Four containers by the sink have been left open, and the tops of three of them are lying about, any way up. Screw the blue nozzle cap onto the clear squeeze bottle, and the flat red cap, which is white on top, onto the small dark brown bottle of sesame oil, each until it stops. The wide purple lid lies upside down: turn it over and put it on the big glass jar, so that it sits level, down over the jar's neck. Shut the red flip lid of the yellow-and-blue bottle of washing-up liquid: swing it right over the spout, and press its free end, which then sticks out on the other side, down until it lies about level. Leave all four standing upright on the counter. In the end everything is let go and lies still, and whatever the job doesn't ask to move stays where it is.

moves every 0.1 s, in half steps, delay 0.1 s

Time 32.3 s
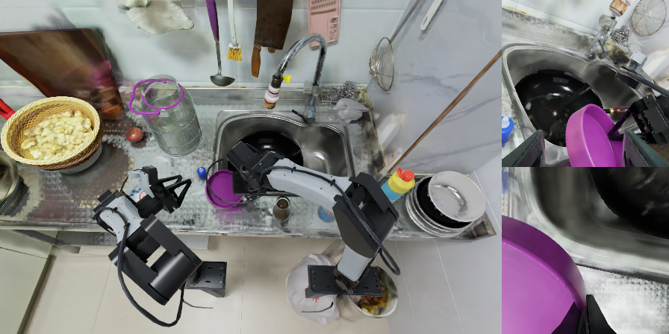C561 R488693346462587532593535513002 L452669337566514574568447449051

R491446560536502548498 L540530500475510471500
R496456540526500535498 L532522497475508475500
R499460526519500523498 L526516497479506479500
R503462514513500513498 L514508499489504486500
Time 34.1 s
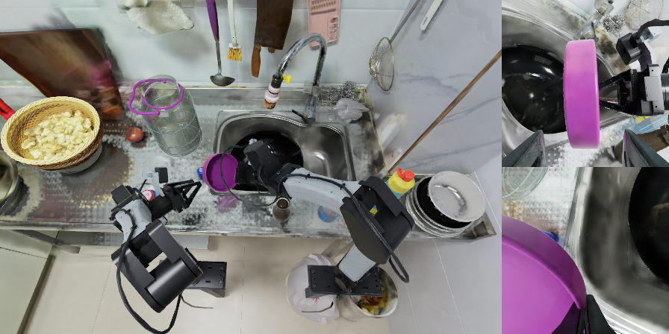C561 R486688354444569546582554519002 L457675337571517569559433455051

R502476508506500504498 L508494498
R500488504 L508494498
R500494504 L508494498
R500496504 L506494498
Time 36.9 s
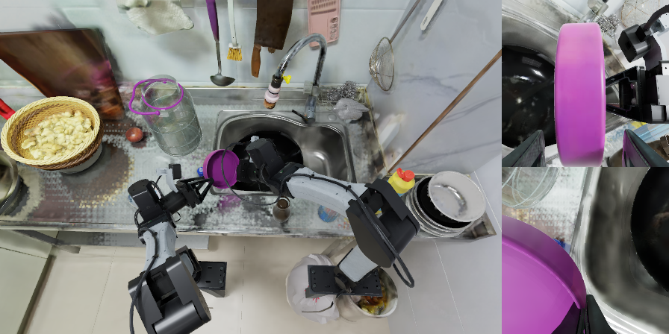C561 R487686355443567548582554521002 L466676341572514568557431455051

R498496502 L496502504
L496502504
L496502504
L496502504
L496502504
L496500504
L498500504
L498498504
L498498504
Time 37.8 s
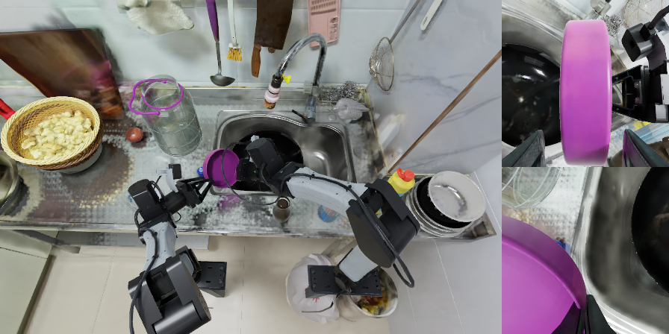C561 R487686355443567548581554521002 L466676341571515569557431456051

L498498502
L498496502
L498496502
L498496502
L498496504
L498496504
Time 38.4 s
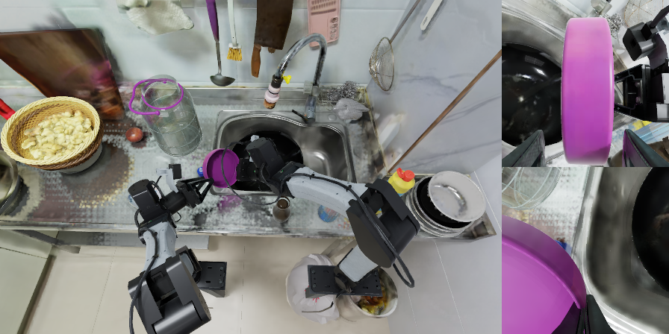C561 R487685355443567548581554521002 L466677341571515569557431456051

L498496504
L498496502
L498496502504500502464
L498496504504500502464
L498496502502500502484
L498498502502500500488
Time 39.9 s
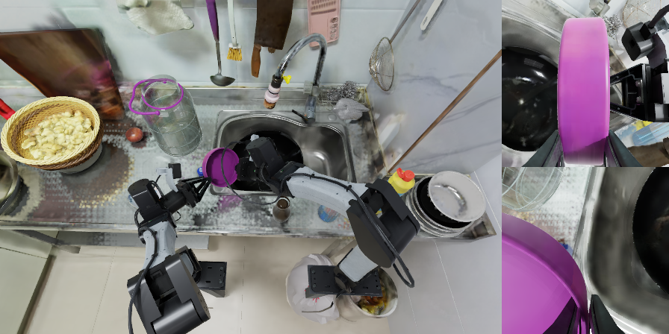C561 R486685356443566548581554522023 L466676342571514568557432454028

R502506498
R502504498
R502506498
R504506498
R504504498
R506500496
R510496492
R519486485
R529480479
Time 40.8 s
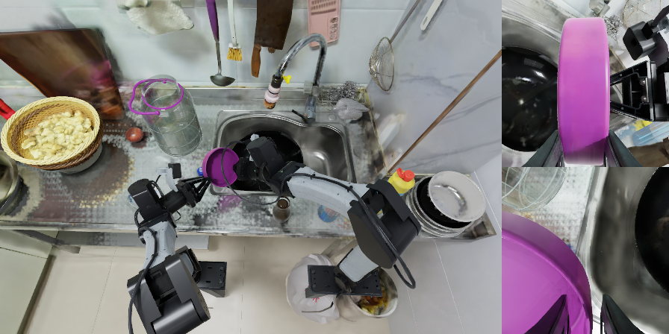C561 R487683355442566548580555522023 L466676342571514568557432454028

R535480472 L498490506504498508490
R537488470496502496500 L495478514511498516490
R533504473494500494500 L486446535528496537490
R529516477494500492500 L478412557545496556490
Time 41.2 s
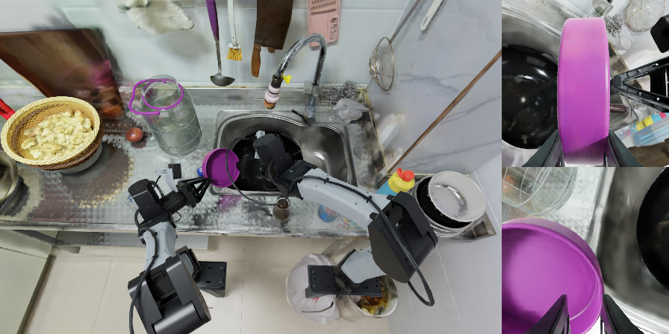C561 R490675353441563550579556523023 L465676342570517569560433456028

R521526481492500492500 L471380573559494577490
R517530483494500492500 L467370580566490587490
R513532485494500492500 L464366584568488597490
R513532487494500492500 L462366584568486599490
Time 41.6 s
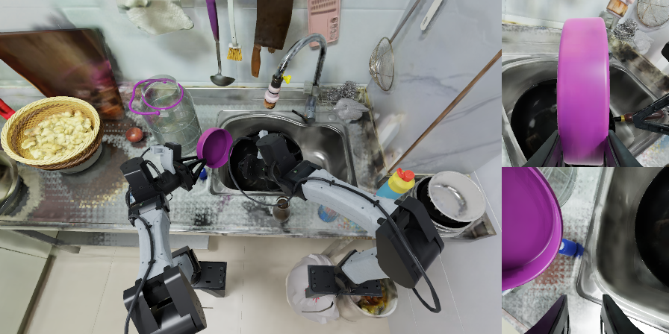C561 R491674352441564550580556522023 L462657354561521576579474444028

R513532487494500492500 L458370586565484601490
R513532487494500492500 L454374584563482603490
R513532487494500492500 L450378584557478606490
R513532487494500492500 L446382582553476606490
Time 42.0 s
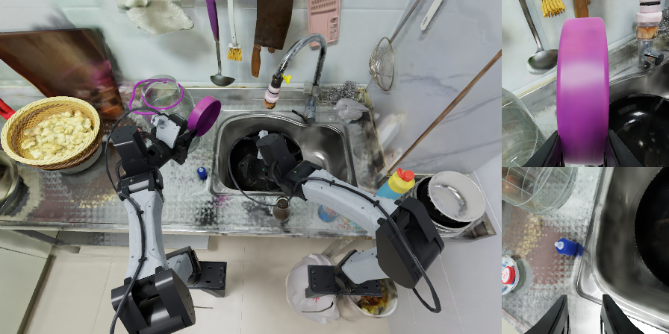C561 R491674352441564549580556522023 L456638367546523586581530449028

R513532487494500492500 L436396585545474606490
R512524489496500494500 L428408585539470606490
R506514496 L420426588529466607490
R504506498 L412436588521462607490
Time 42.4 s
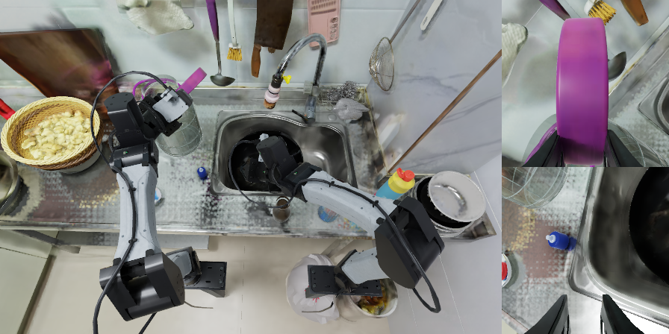C561 R493677350443566548581555521023 L447625381524523595559574468028

R504504500 L408448582513458604490
R502504500 L407456576508458600490
R502504500 L422472553506462584490
R502504500 L437482535505468568490
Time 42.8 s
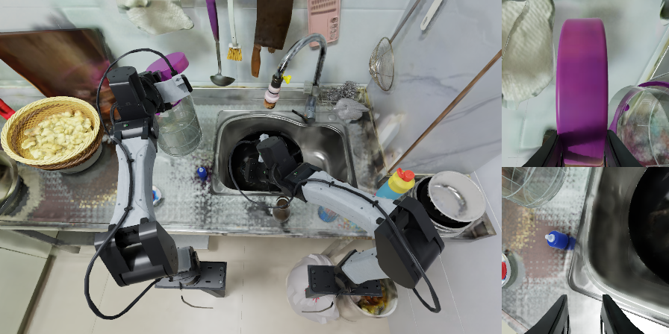C561 R493677350443566548581555521023 L435623395496524597523595477028

R502504500 L460494508504478548490
R502504500 L478506493503486530490
R502504500 L491520486499492518490
R502504498 L499514482498494510490
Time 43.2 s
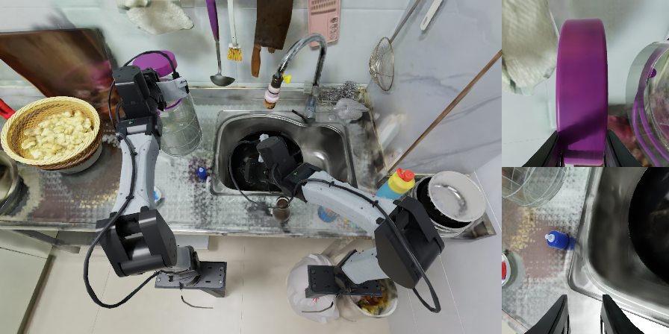C561 R493677350443567548581555521023 L430627396485523596508597478028

L501486484504496508490
L503472486508496506490
L503470488508498506490
L504476490506498506490
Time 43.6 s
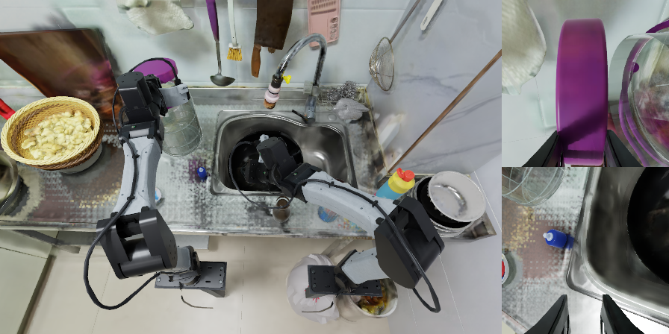C561 R493678350443567547581555521023 L430628395483523596506597478028

L506478490504498504490
L506476490504498504490
L504476490506498504490
L504476490506498504490
L504476490504498504490
L504476490506498504490
L504476492506498504490
L504476492504498504490
L504476490504498504490
L504474492506498504490
L504474492506498504490
L504476492506498504490
L504476492506498504490
L504476490504498504490
L504476490504498504490
L504476490504498504490
L504476490504498504490
L504476490504498504490
L504476492504498504490
L504476492504498504490
L504478492
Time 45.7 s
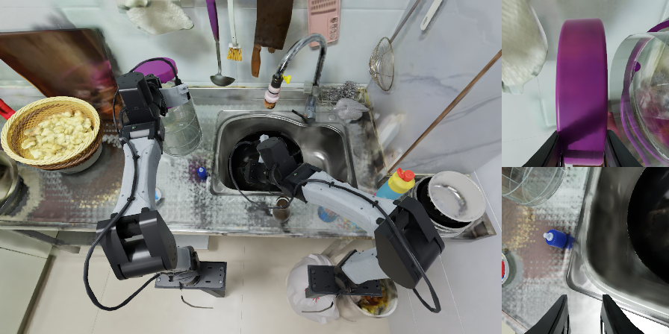C561 R493678350443567547581555521023 L430628395483522596506597478028

L504480492
L504480494
L504480494
L504482494
L504482494
L502486490
L497492486
L497502482
L497512480504498502490
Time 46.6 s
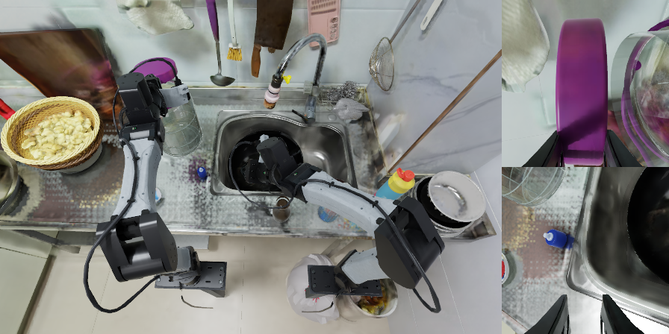C561 R493678350443567547581555521023 L430628394483522596505597478028

L497514480506498502490
L497514480
L497508480
L497504480
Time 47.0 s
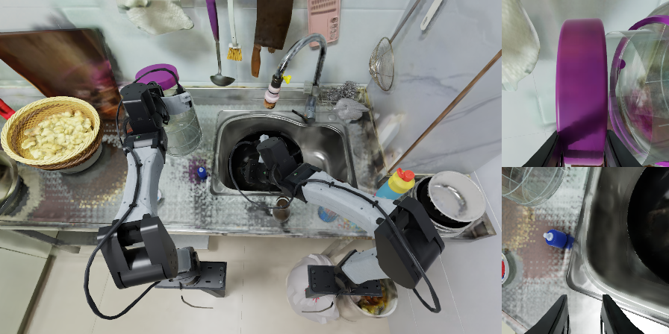C561 R493678350443567547581555521023 L430633392483521596505598479028

L499498482
L499494482
L499492484
L499490484
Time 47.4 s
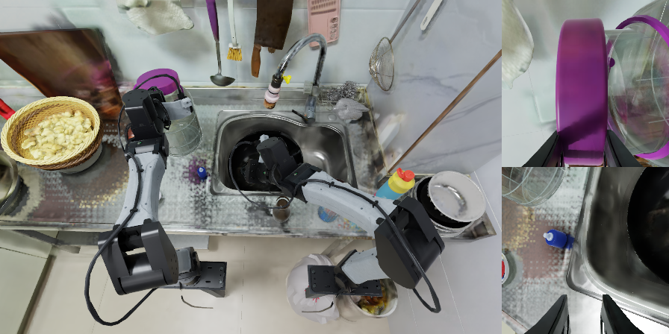C561 R493678350443567547581555521023 L431635389483521596505598479028

L497488488
L498486492
L498492492
L498496492
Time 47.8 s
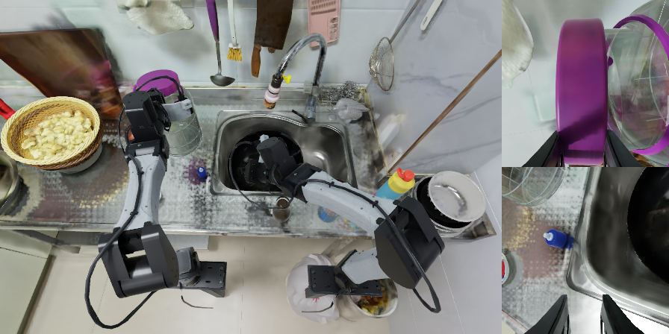C561 R493678350443567547581555521023 L431635389482521596505598479028

L498502492
L498508492
L498510492
L498512492
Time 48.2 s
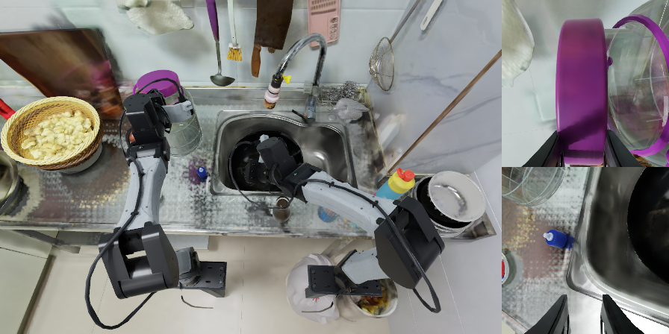C561 R493678350443567547581555521023 L431636389482519597505598481028

L498508494
L498504494
L498502494
L498502494
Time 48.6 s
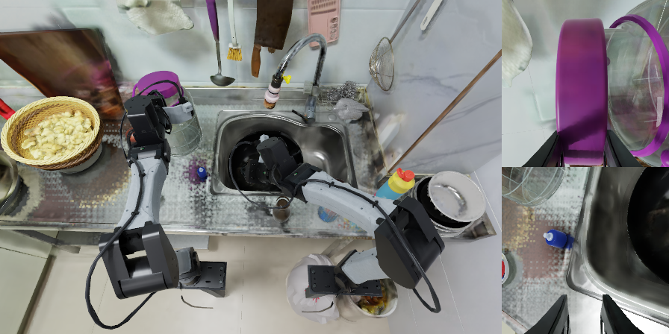C561 R493678350443567547581555521023 L431636388482519597505598482028

L498502494
L498502494
L498502494
L498502494
L498502496
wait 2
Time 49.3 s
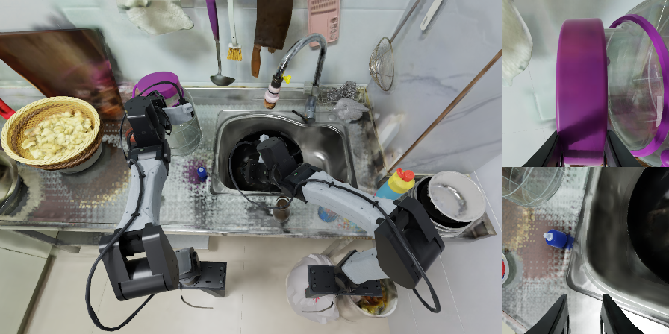C561 R493678350443567547581555521023 L431637388482519597505598482028

hold
L498502500498500500514
L498502500498500500509
L498500500500500500505
hold
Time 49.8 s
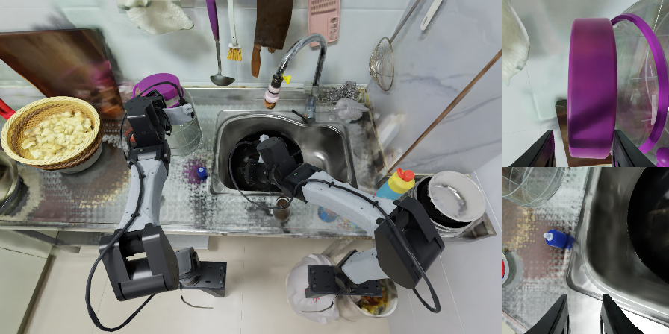C561 R493678350443567547581555521023 L431637387482520596505598481037

L498496502
L500494502
L500494502
L500494502
L498496502
L498496504
L500496504
L500496504
L500496504
L500496504
L498496504
L498496504
L500496504
L500496504
L500496504
L500496504
L500496504
L498496502
L500496502
L500496502
L500496502
L500496502
L500496502
L500496502
L500496502
L500496502
L500496502
L500496502
L500496502
L500496500
L500498498
L500500496
L502508492
L502514490
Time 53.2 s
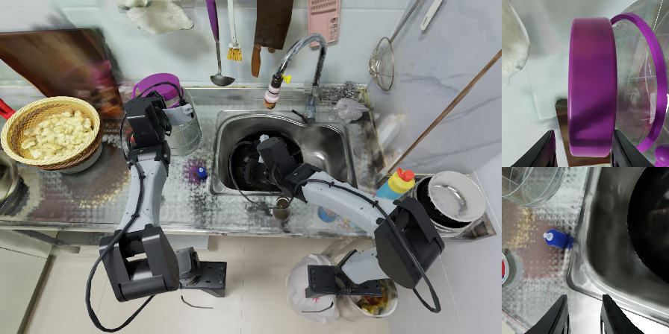C561 R493678350443567547581555521023 L431637387482519596505598481037

L503522482
L505530472
L506524456494496496500
L504518446494494494500
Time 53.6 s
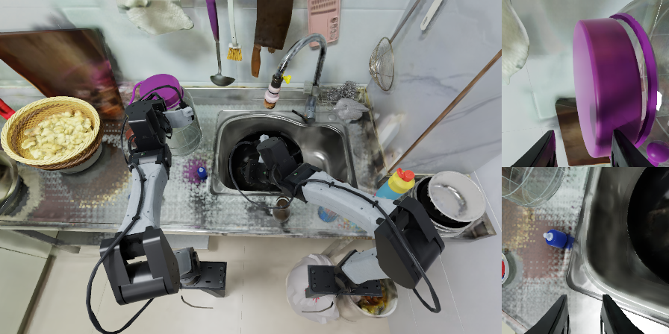C561 R493678350443567547581555521023 L431638385482518597504598482037

L493534434483484481500
L481554431475472467500
L463574428466456449510
L451580426461442440510
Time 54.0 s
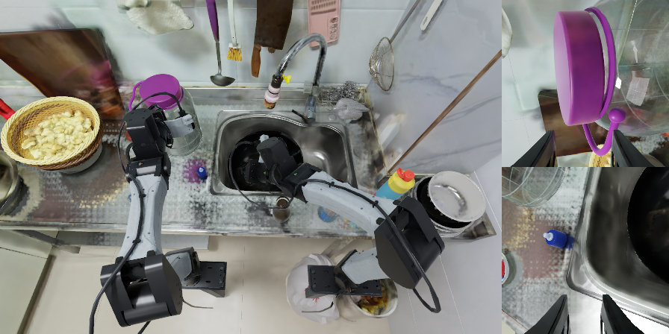C561 R493678350443567547581555521023 L431645374478536591519593468042

L441572429463430436511
L439552433469424437506
L439558435467422437509
L443566434465420437506
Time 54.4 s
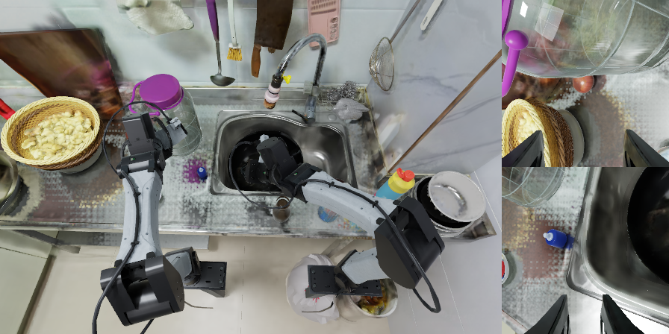C561 R493678350443567547581555521023 L423659361468568566559569457055

L447566436465420439507
L451566436465420441505
L457564436463422444500
L463566440463424444500
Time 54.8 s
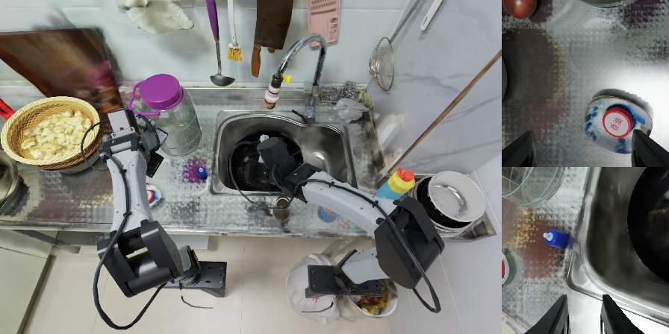C561 R493678350443567547581555521023 L414672349473591531590535475062

L472564447468430447500
L476562453470436451500
L485560467476450463500
L489558478483462473500
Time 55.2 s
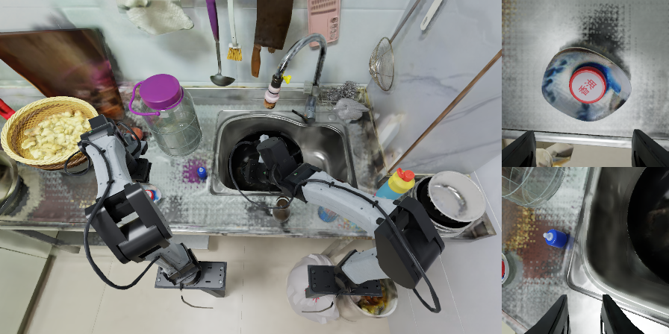C561 R493678350443567547581555521023 L408683341492599506600508504062

L498554490489476482500
L500552494493486488500
L504544496496492492500
L509544488494494492500
